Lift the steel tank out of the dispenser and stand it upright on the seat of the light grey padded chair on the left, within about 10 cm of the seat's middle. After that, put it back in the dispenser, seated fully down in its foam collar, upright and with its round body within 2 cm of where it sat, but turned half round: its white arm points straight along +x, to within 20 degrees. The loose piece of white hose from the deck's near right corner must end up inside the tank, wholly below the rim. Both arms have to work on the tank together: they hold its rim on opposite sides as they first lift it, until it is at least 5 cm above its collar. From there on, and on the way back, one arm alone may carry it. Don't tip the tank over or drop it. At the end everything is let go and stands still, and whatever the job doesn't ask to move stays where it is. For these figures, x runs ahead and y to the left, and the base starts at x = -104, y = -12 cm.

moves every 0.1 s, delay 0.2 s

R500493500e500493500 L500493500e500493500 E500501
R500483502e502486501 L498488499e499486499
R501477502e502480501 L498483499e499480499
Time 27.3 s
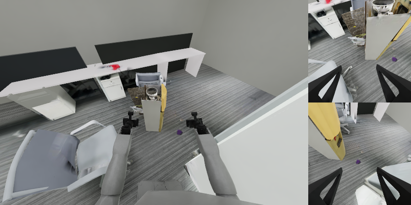C547 R593686367511562578598483500090e582655216 L449683369496559581599511497089e453655217 E500547

R501475502e502477501 L498480499e499478499
R500476502e501477501 L498479499e499477499
R500476501e501477501 L498479499e499477499
R500475501e501477501 L498479499e499477499
R500475501e501477501 L498479499e499477500
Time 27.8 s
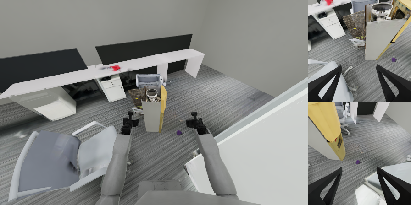C546 R589682365511562578598483500090e579651214 L445679367496559581599511497089e449652214 E500547

R500475502e501477501 L499478500e499477500
R500476502e501477501 L500478500e500477500
R500477501e501479501 L500479500e500479500
R500484501e500486501 L500486500e500486500
R500491501e500492501 L499493500e500492500
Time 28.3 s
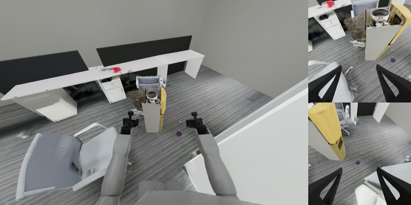C546 R595679364510562578598483501090e585650213 L451677365496559581599511498089e456651212 E500547

R500496502e501497501 L499497500e500497500
R500497502e501498501 Le500498500
R500496502e501498501 Le500498500
R500497501
R500498500
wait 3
R495499502499498500500 L507500498498505503500
R489499503497496500500 L513499497496511505500
R483498505496493499500 L518500495494518509495
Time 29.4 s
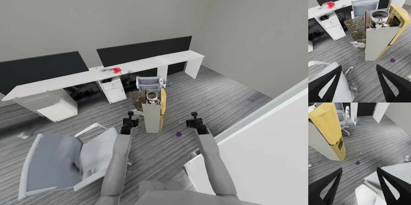C547 R591685361511562578598483501090e581655211 L448683363497559581599511495089e448654211 E500547

R480496507496491499500 L516497495494520511495
R479496507495490499493 L515495496494521513494
R479497508494490498493 L517494496494522513500
R477497509494490498493 L518494497494523513495
R476496509495489498500 L518494497494522512500
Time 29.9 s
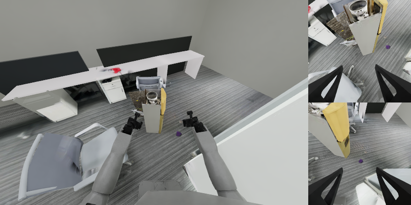C547 R579685363499569572597483518082e586654216 L461685359515570570588523458082e430650215 E500547

R477496509495489499495 L515493498494522513494
R478497509494489498500 L516493499494522513500
R479496509494490498494 L516492500494522512495
R477494510495490498500 L516492502495521512500
R478495510495490499495 L516492502495521512495e483477541
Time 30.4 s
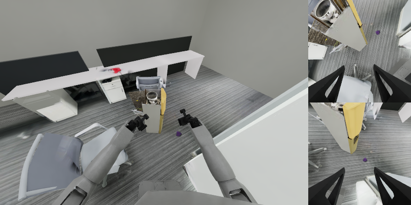C547 R565686366486576563591485538074e593651225 L476685354526582551557530424073e412641230 E500547

R478497509494489499500 L518493501494522512500
R478496510494489498495 L520492502494522511494
R479495511495490498500 L522492501494523512500
R478494511495490498494e467501520 L522492502494524513495
R476495510494490498500e465501520 L524492502494525513500
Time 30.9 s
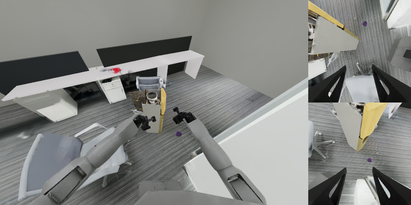C547 R552686368476582552583489555066e596648236 L485686350526591533524527407065e406632246 E500547

R467497509493490500495e473497525 L526492501493526513495e516482545
R457498506493488501500 L527492501493527513500e521484544
R468495509494489500495 L533490502494526511494
R477493512495490499500 L533491501494523510500
R484493513496492499495 L529492501494522510495
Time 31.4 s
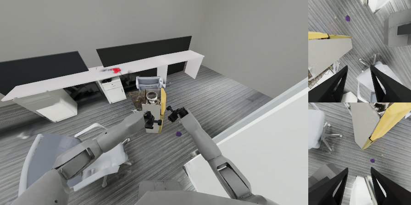C547 R536686370468588535568496573057e589645249 L497686346513599509474513404056e411623266 E500547

R485494511496492499500e491489523 L527493502495521509500
R486496508497493499500e488492517 L523493501496517507500
R486498506498495499500 L519494501497513506500
R488497503499497501500 L511496502498507503500
R493498500 L505498502e504493507
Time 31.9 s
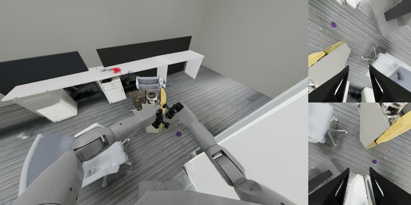C547 R531685375467591526560499580052e587641259 L508685344499600497444497417052e422619279 E500547

R498498500 L501498501e499494504
L498499501
L497498502
L498498502
L499499501
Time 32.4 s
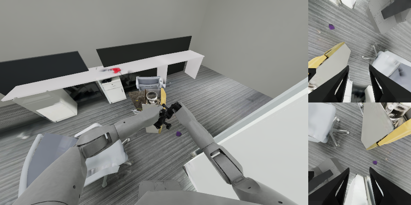C547 R529685375466591525558500581052e586640260 L510685344498600497441496419052e425617282 E500547

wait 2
B505501499
B510502499
B514503500
B518504500
B519505500
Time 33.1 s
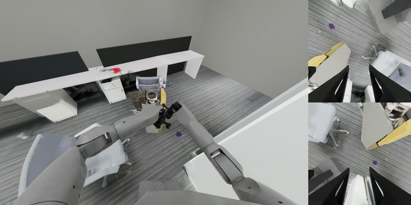C547 R529685376466591525558500581052e585640261 L510685345498600497441496419052e424617283 E500547

B520505500
B520505500
B520505500
B519506500
B519506500
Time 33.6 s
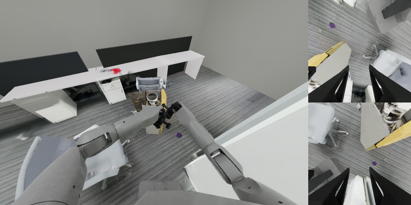C546 R529682377466591525558500582052e586637263 L510681347498600497442496419052e425614284 E500547

B519506500
B519505500
B520505500
B520505500
B520505500
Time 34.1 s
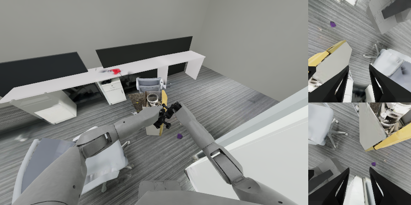C547 R528684379466591525558500581052e585638264 L509683348498600497441496419052e424616286 E500547

B520505500
B519505500
B519506500
B519506500
B519506500
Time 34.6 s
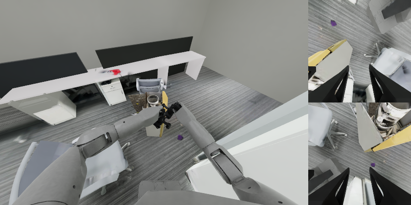C547 R527688378466591525558500582052e585642264 L508687348498600497442496419052e423620285 E500547

B520505500
B520505500
B520505500
B520505500
B519505500
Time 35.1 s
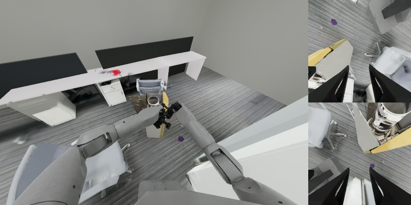C547 R531684376466591525558500581052e587639261 L511684346498600497441496419052e426616283 E500547

B519506500
B519506500
B519506500
B520505500
B520505500
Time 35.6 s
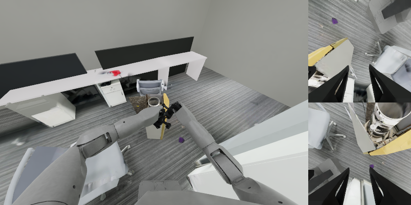C547 R531684381466591525558500581052e588639266 L511684351498600497441496419052e426616288 E500547

B520505500
B520505500
B519505500
B519506500
B519506500
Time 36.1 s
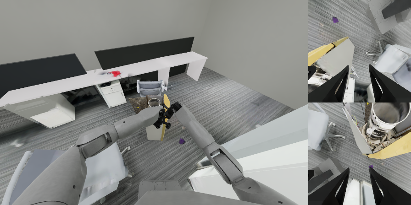C547 R526684374466591525558500582052e583639260 L507683344498600497442496419052e422616281 E500547

B519506500
B520505500
B520505500
B520505500
B520505500
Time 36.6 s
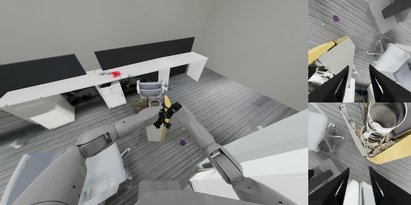C546 R525685381466591525558500581052e582640266 L506685351498600497441496419052e421617288 E500547

B519505500
B519505500
B519506500
B519506500
B520506500
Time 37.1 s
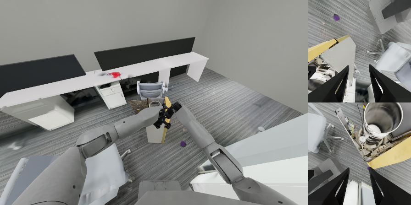C547 R533682378466591525558500581052e590637263 L514682348498600497441496419052e429614285 E500547

B520505500
B520505500
B520505500
B519505500
B519505500
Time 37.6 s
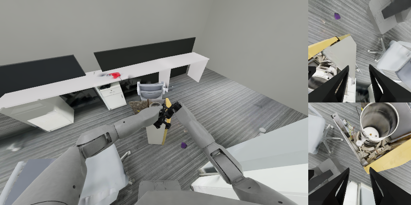C547 R527683380466591525558500581052e584638266 L508683350498600497441496419052e423615287 E500547

B519506500
B519506500
B520506500
B520505500
B520505500
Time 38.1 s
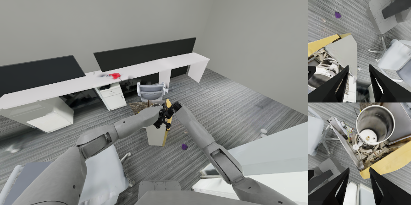C547 R527684379466591524557500582052e586638266 L509683349498600497443496418052e425616285 E500547

B520505500
B519505500
B519505500
B519505500
B519506500
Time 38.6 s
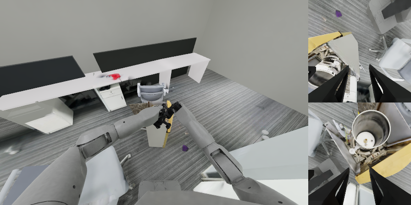C547 R528684378466591525558500581052e586639264 L509684348498600497442496419052e425616285 E500547

B520506500
B520506500
B520505500
B520505500
B519505500
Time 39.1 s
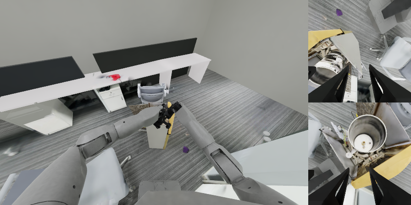C546 R528683378466591525559500581052e584638263 L509683348498600497441496419052e423615286 E500547

B519505500
B519505500
B519505500
B520506500
B520506500
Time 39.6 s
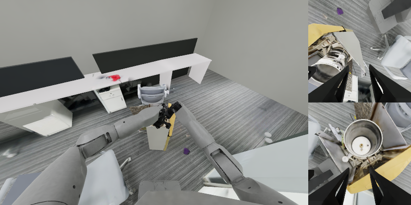C547 R526682378466591525558500581052e583637264 L507681348498600497441496419052e422614285 E500547

B520506500
B520505500
B519505500
B519505500
B519505500
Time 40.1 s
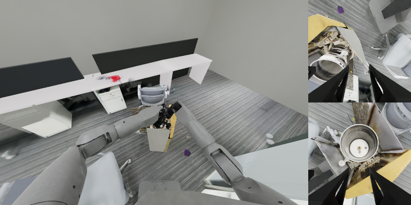C547 R529684379466591525558500581052e586639264 L510684348498600497442496419052e425616285 E500547

B519505500
B520506500
B520506500
B520506500
B520505500
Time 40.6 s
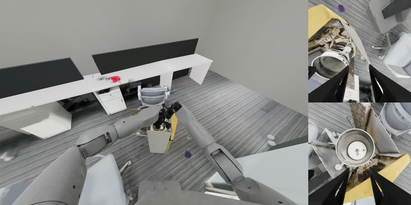C547 R526684380466591525558500581052e583639265 L507684350498600497441496419052e422616287 E500547

B519505500
B519505500
B519505500
B519505500
B520506500
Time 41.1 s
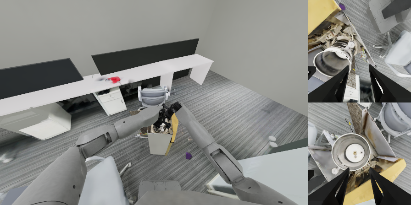C547 R526687376466591525558500582052e583641261 L507686345498600497442496419052e422619282 E500547

B520506500
B520506500
B520505500
B519505500
B519505500
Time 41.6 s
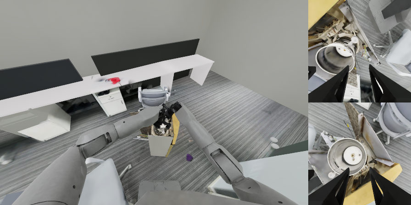C546 R530683380466591524558500582052e588638266 L511682350498600497442496419052e427615287 E500547

B519505500
B519505500
B515504500
B510503500
B505502500
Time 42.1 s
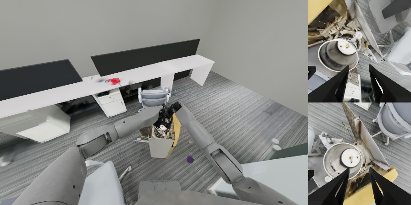C547 R526684376466591525558500582052e583638261 L507683346498600497442496419052e422616282 E500547

hold
hold
hold
R498506502 L498507501
R496513504 L496515502
R493522506 L494527503
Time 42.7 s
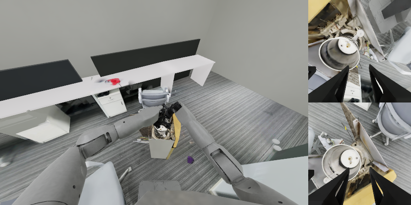C547 R527686371466591525558500582052e583641257 L508685342498600497442497419052e423618278 E500547

R489526507 L494535501500499500500
R491516505 L497525498
R493515503e480501501 L501522496
R495516504e479501500 L501521499
R495517502 L503517500
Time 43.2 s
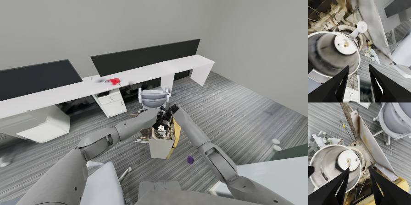C547 R525696374466591524558500582052e578641258 L504698343498600497444496418052e424621276 E500547

R493518495498499500494 L501515499500501501492
R495515496498500500494 L501514499500501500492
R499512499 L502513499500500500495
R499509499 L502511498
R498506499 L502508498
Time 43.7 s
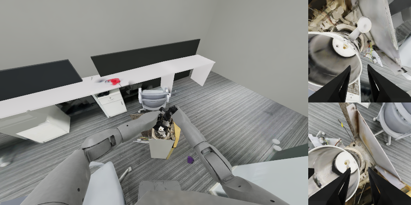C547 R524704375467591524558500581045e572641258 L504705344499600498443497418043e427623275 E500547

R498505499500500500487e490500498 L502507499500501500489
R498505500500500500487e489500498 L502507499500501500489
R497507499500500500493 L501508499500501500494
R496508497 L501508498
R497506497 L501505498
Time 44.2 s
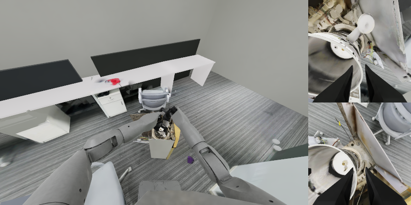C547 R525706376467591525559499581031e569641258 L505709344499600497443497418031e429624274 E500547

R499503498500500500469 L502502499500500501468
R499500499500500501469 L502500499500500500468
R499500499500500500482 L502499499500500500482
R502501500500501499493 L501500500501500500494
R502502499499501499493 L502500501501500500494
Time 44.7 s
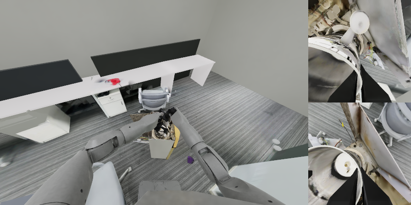C547 R522707375464590524557500582008e568641258 L505711343497600497441496419007e430625274 E500547

R503501499499501499493 L501499502501499500494
R503501500 L501499502
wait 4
R501490499 L500488501
R501479499 L500478500
R500464499 L501463499
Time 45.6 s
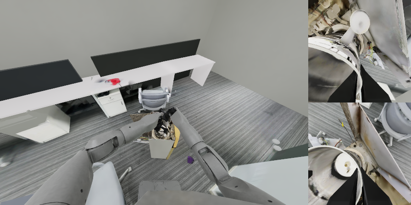C547 R522707375465591524557501582008e569641258 L505711343497600497442496419007e430624274 E500547

R498451502 L500450501
R498443505 L500442506
R498441507503499501493e507496505 L500441506
R498443505e505495505 L501443504
R498446504 L500445503
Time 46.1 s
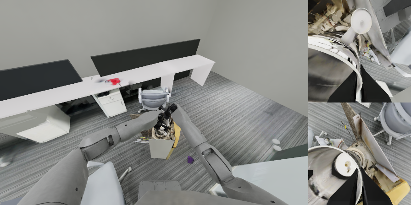C547 R522690373467592522558501581008e573641258 L505693341497600497442496418007e424620276 E500547

R498454503 L499453502
R500460504 L501460502e489477513
R499475503 L500475502e492482510
R497487502 L498484502
R498493502 L496491501
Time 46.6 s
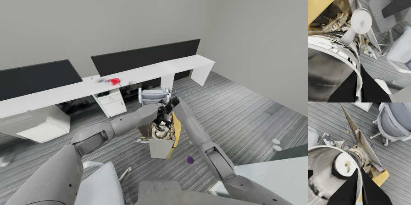C547 R523673374467591523558500582008e575640260 L506677342497600498442497418007e419614280 E500547

R499494501 L497493499
R499494501 L497493499
R500495501 L498493499
R500496500 L498494500
R501496501 L499495501
R500497501 L500496500
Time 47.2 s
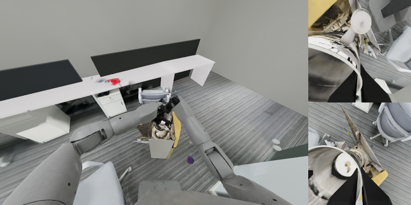C547 R522672374466591523558501582008e574640260 L505676342497600498442496418007e419612281 E500547

R499497500 L501497500
R499498500 L501498500
R500498501 L501498500
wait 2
R500499500500499500527
R500499500500500500527
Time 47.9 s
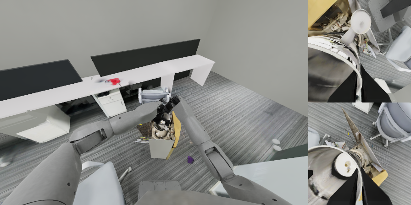C547 R522671374465591523558501582008e574640260 L505675342497600497442496419007e418611281 E500547

R500498500500500500523
R497499498499499501505 L500499502
R498500498
R498499499
hold
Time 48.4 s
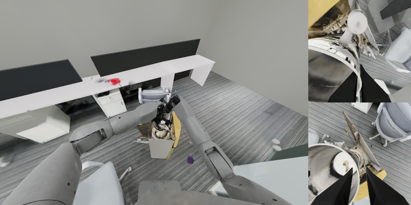C547 R523671375466591524558500581034e574640260 L505675342497600496443495418006e418611281 E500547

R501491499
R502483498
R504473498e485501498
R502466497 Le496490505
R507474493 L488498498500496500494e485487501
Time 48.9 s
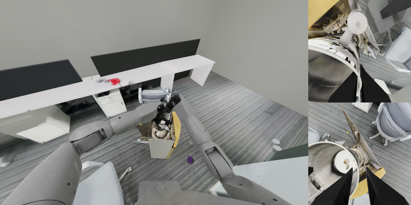C547 R525667375467591523558501581034e574640260 L505675342497600496443495418006e418611281 E500547

R518486490 L475493497500490499494
R526496492e506505489 L457492496501484500494
R529503493e502506488 L444495494500481501494
R514504495 L440499489498479501494
R499504494 L441499488498479500494e456487473
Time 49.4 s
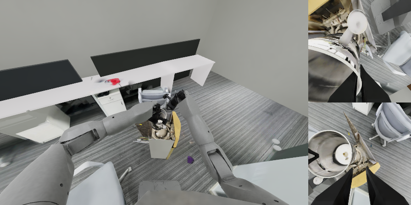C547 R533657373465591524558501581034e573640259 L496672341499600498454497411006e409608278 E500547

R494501496 L445500484499479500494e458487471
R497499499e487501497 L446500482500478500494
R497503496500498499500e486502495 L446506476500479501494
R495507493499498498500 L447512469499481501494
R496512489498496497500 L451518459497483501494
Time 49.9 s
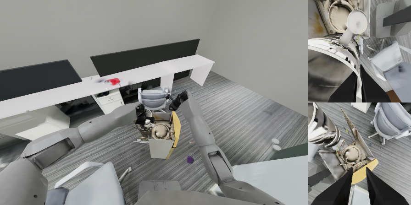C547 R536658372467591525559500581034e572642257 L467671335501600498493498400006e389603263 E500547

R501514489497496496500 L455521455497484500494
R503515488497495494500e497503494 L458523452498484500494
R503517486497494493500e496503493 L459523451498484501494e480512436
R501519485497494493500 L456525448498483501494e502547411
R499512488497496496500e500503495 L468520461499487501494e509550424
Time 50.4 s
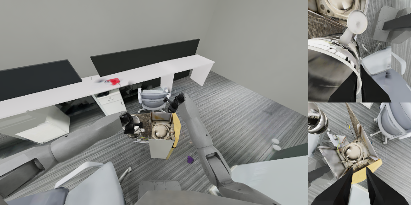C547 R534664367472594519551498586034e570643255 L448678318502600496519496402006e376603244 E500547

R500511490498496496500e501507497 L461528450499483500494e514561405
R502516489498495495500 L450537434498478500494e519565384
R502521486497494493500 L437542419496473500494e524563365
R500523483496493492500 L422544410497468501494e528559350
R503523484496493492500 L408547402498463502494e534556336
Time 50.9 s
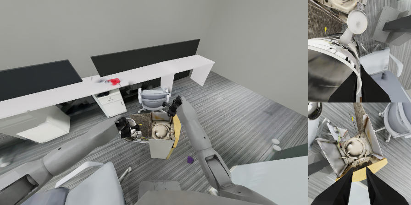C547 R531670361477597513543498590034e570644252 L445681314503600497526496404006e376611231 E500547

R506523486497494493500 L396552392497459502494e540552324
R506522487497494493500e501505493 L384558379496454502494e547548313
R504521485496494493500e501505494 L373564368495450503494e556544303
R501519486496493493500 L361571357495446503494e565542296
R503511492498496495500e502505499 L364568361494449504494e565537307
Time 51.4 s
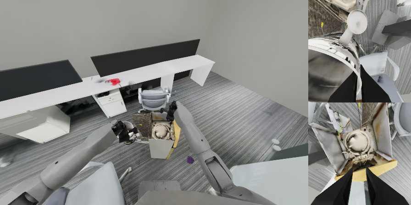C547 R531681354487599505532499595034e572645250 L442684309507600499535497406006e381620218 E500547

R505502497e502507501 L367567365494451504494e563535318
R503507495498498497500e503511502 L358577354493447505494e572534315
R504510496498498497500e502510502 L364574357492451505494e570529328
R505515494497497496500e503508502 L360577348491448505494e578523329
R504511496498498497500e502508502 L368570357491452506494e574519345
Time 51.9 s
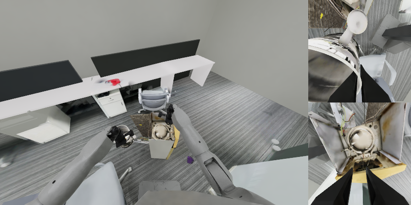C547 R532686356492600502527501596034e573645254 L437687309509600502546498411006e391628208 E500547

R504517493495497496500e501507503 L367574351491448505494e583516351
R504523491493497495500 L369577345490445505494e591515361
R504528492493496494494 L374581342490442504494e600514373
R503527491492496494494e499503507 L381584341490440503494e605514390
R503523493493496495494e500503510 L388585342491439502494e609515407
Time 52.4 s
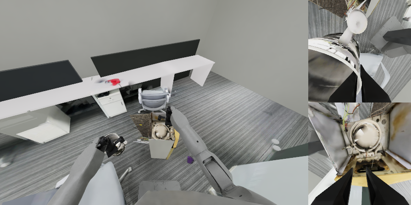C547 R533695351500600492522508597032e573645255 L418697294508600504569497427006e407636185 E500547

R504520497494496495500 L396586343491438502494e610516425
R504519498495497496500 L404587345492437501494e610516442
R503519497494498496500 L412588346492437500494e607516459
R501515497495498497500 L419589349492438500494e602518476
R499511498497497497500e500499508 L426590352493438499494e593519491
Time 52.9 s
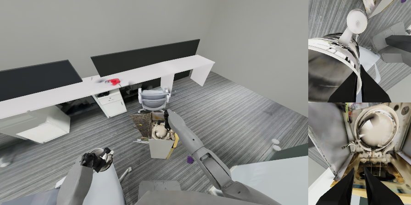C547 R533706342508598482517516597026e571644252 L397709269506600504589496454006e426642165 E500547

R499506500e504500506 L435592359493439498494e582521507
R502501502 L444593370494441497494e568522522
R504499503 L461594390496450497494e551522532
R505500503 L480589417497463496494e533521537
R505501502 L504579456498481495494e514517536
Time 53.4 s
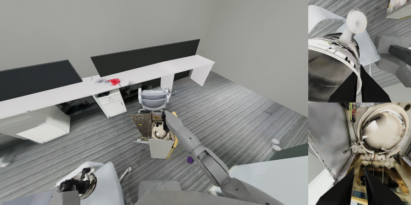C547 R530709340511597479513520597026e569643255 L367734230501600503598499518006e448648167 E500547

R504500502 L515564495501496495494
R502500502e507501504 L511551518504502497494
R502501501e508501505 L497546514
R504501502 L493538505
L494531500
